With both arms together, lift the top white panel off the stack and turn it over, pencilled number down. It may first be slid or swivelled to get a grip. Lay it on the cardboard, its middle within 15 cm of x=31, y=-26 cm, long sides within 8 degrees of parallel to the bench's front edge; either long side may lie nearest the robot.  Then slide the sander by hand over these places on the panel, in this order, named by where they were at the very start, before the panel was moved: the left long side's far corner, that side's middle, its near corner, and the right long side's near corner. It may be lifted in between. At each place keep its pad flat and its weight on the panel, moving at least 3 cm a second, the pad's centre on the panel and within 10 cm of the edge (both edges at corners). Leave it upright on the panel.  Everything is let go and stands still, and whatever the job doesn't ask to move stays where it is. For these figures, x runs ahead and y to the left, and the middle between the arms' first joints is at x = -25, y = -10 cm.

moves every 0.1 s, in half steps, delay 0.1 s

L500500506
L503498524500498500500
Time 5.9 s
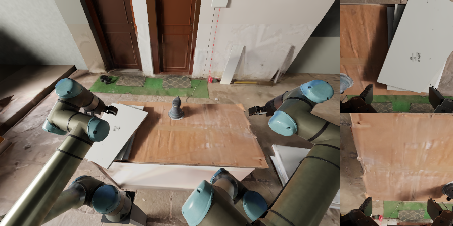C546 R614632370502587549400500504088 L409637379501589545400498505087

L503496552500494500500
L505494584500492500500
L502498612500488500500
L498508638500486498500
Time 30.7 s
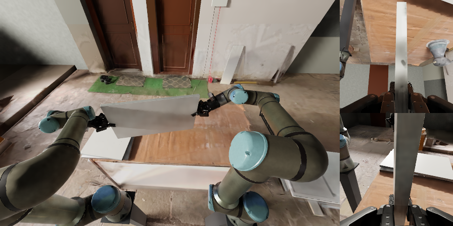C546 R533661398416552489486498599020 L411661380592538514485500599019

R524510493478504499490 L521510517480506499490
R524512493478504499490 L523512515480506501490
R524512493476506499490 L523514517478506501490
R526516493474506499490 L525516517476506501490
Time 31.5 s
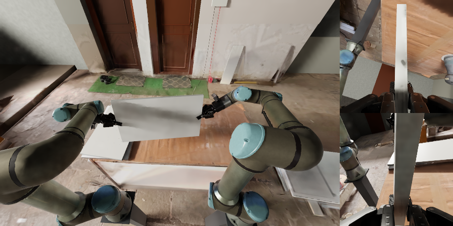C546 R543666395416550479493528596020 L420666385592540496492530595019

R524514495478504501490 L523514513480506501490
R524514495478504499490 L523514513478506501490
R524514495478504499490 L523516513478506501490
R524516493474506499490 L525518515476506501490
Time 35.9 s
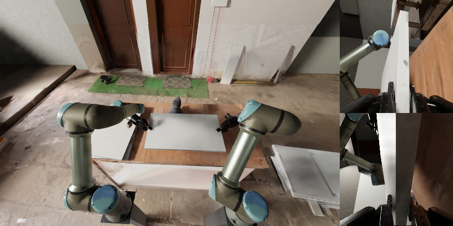C546 R585706394413519454522598500026 L462706399582519446478598501025

R522524501497500486475 L520526503501500514490
R522526503499500486474 L520526505501500514490
R520526501499500486473 L518528503499500514490
R520526503499500486490 L518528503501500514490
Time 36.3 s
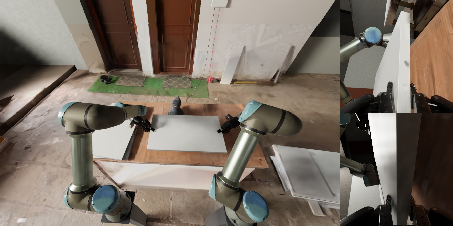C546 R589711395415527454530595500028 L465711400580526446470595501028

R518526501497502486490 L518526503501500514490
R518524501499502486490 L518524503501500514490
R514524501499500488490 L516522503499500514490
R514520501499500488490 L514522503499500512490
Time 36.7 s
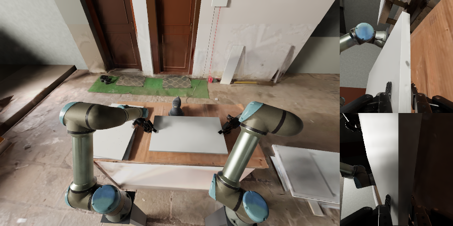C546 R592716395418534454539592499031 L468716400578533446461592502031

R512518501499500490490 L512520503501500510490
R510518501499500490490 L512516501502500508490
R508514500498500492490 L510516501500500508490
R506512498 L510512501
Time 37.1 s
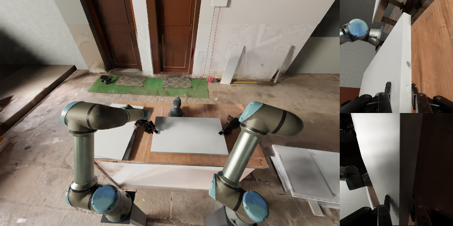C546 R594719395420539454544590499032 L470719400576538446457590502032

R504510498 L508512502
R504512498 L508512502500498502490
R504512500 L508512502
R504510500498500498490 L508512500
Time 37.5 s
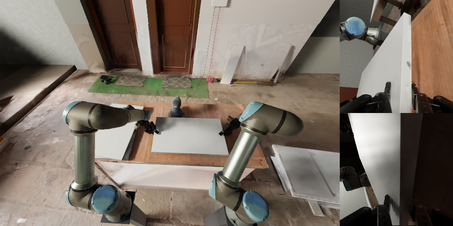C546 R595721395421540454545589499033 L470721401575539447455589502033

R504508500 L508510500
R504508498 L508510500500500502490
R502508498 L506508502
R502508498 L506508500
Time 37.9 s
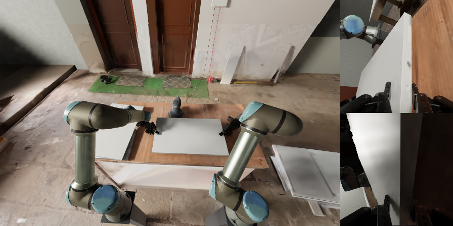C546 R596723396421541454546589499033 L471723401574540447453588502033

R500506498 L504506500
R502506498 L506506500
R502504500 L506506502
R502506500498502498490 L506506502
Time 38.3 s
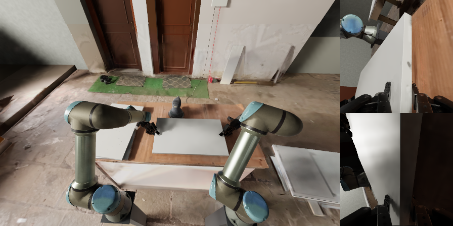C546 R596724396421541454546589499033 L472724401574540447453588502033

R500504500 L506506502
R500506498 L506506502
L506504502
R500502498 L504504500
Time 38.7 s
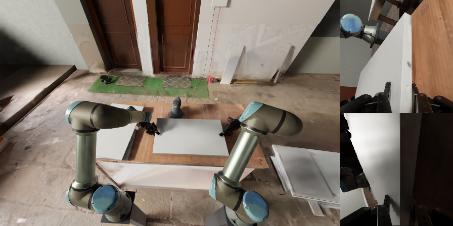C546 R597725396422542454547588499034 L472725401574540447453588502033

R500504498 L504504500
R500506498 L504506500
R500506498 L506506502
L504504502
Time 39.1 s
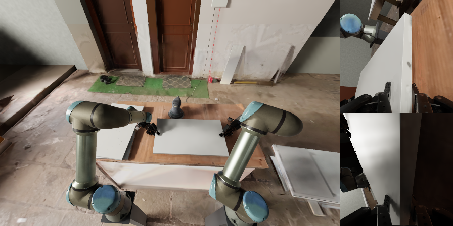C546 R597726396422542454548588499034 L472726401574540447453588502033

L504502500
hold
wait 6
R500500498498500502514 L504500502500500502514
R500500498498500502510 L502500502500500502509
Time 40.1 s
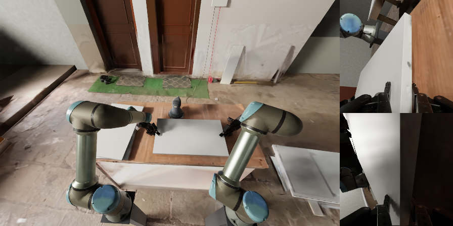C546 R597726396422542454548588499034 L472726401574540447453588502033

R500500498498500502510 L502500502500500500509
R498500500500500500508 L500498502502500498509
R508500498 L494498502
R514500499 L486498503
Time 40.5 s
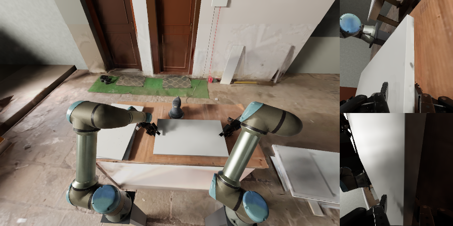C546 R597726396422541454547588499044 L473727401574541447453588502043

R526498497 L474498503
R532498500 L468498502
R500500500 L500500500
R500500500 L500500500
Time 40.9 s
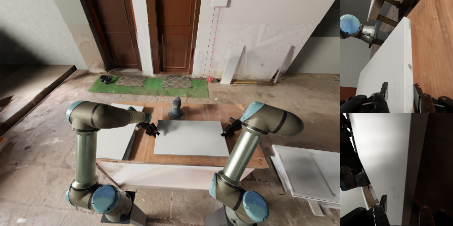C546 R601726396422542454547588499044 L470727401574541447453588502043

R494502500 L522506495
R506500500 L502498498
R504500500 L504498498
R502504500 L508498498
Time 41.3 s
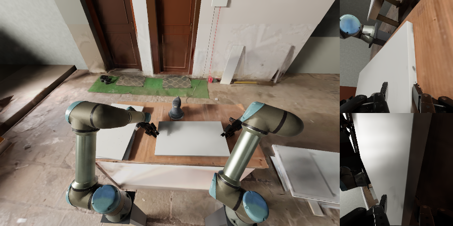C546 R601727396422542454547588499044 L470727401574541447453588502043

R502504500 L510498499
R502506500 L508500500
R502504500 L502498500
R504504498 L500498500
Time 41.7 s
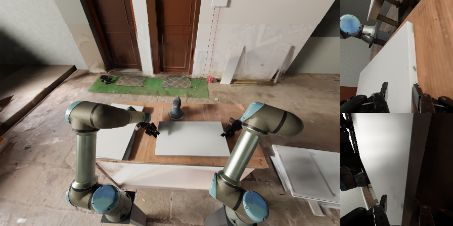C546 R601727396422542454547588499044 L471726401574541447453588502043

R504502498 L498498500
R504504498
R504506498
R502504498
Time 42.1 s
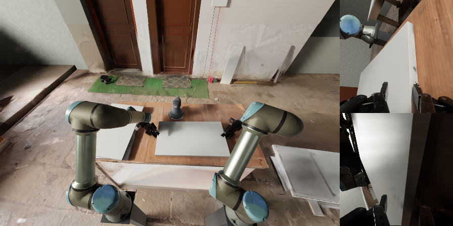C546 R601728396422542454547588499043 L471726401574541447453588502043

R502504498
R502504498
R510502499 L490498501
R518500499 L480498501
R528500498 L470496502
R530498498 L468494500
R520500497 L478494501
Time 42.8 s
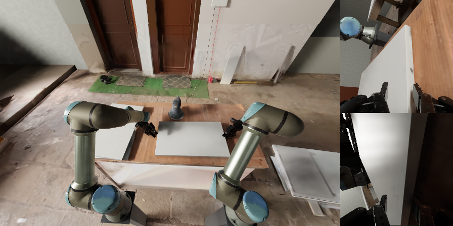C546 R605727395422541454547588499044 L467726401574541447453588502043

R520492499 L476488501
R524484499 L472480502
R536462498 L460462502
R540446498 L460450502
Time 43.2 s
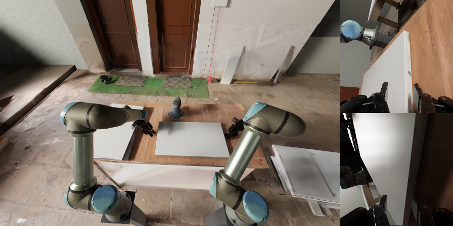C546 R608725395422541454547588499044 L462723401574541447453588502043

R540426498 L460436502
R540418498 L462430502
R517422511512488499500 L462434500
R497434526524478497500 L462442500
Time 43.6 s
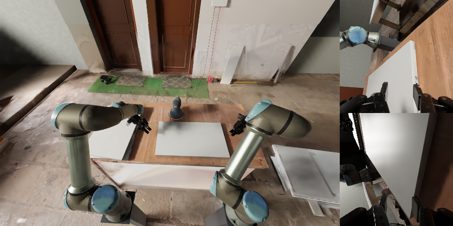C546 R615711395422542453547588500044 L454710401574541447453588502043

R476440539532468496500 L460448500
R476440539532468496500 L462448500
R474436539532466498500 L462450498
R476436541532466498500 L462450498
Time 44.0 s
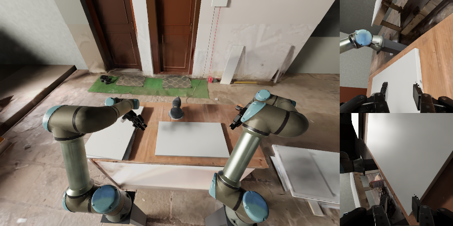C546 R612702401432552449547585524044 L448702401574541447453588502043

R474432543530466500500 L460448498
R472432545528466498500 L462448498
R470428544528466500500 L462448498
R468426544530464500500 L462450498
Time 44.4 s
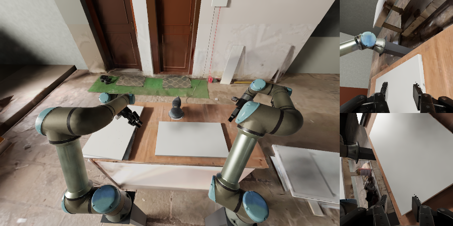C546 R606688410445564446538577552044 L441691401574541447453588502043

R467424546530464500500 L460448498
R465422546528464500500 L462448498
R474440537520472499500 L472460500
R483462523512482501500 L482476501
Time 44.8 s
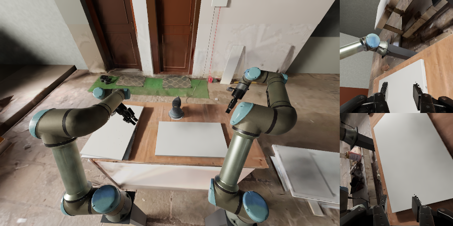C546 R600676418455572448527567569044 L435683401574541447453588502043

R489480513508488500500 L488486499
R489482511506490500500 L490488499
R491484512506490500500 L490488499
R493484510504492500500 L492490500
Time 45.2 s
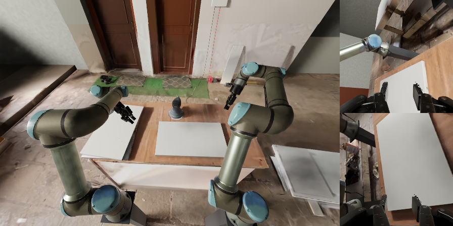C546 R598671421460575448520562576044 L432680401574541447453588502043

R493486510504494500500 L492490500
R494488508504494498500 L494490500
R494490508504494498500 L494492500
R498494506 L496496500
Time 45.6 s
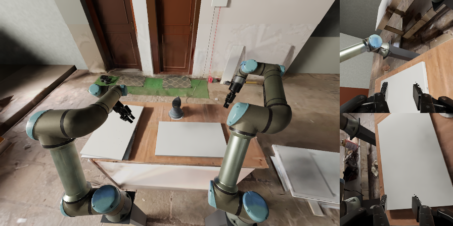C546 R597669422462577449517561578044 L431678401574541447453588502043

R498494504 L494494500
L494492500
L492490500
L494492500
